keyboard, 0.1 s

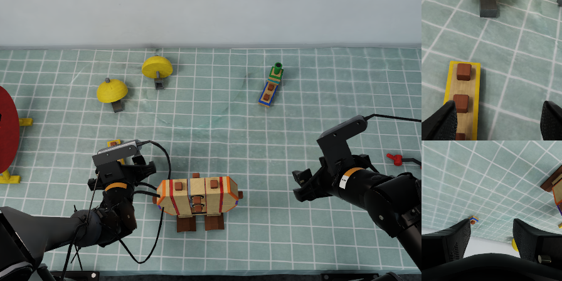R 190 664 230, -25 84 48, -89 -1 -45, 54. L -198 790 301, -11 60 79, 96 -13 23, 56. Camera 852, 0 92 40, 100 0 0

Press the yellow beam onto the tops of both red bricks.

R> d2 f9 s1 e1 L> a2 f8 s5 i1 j1
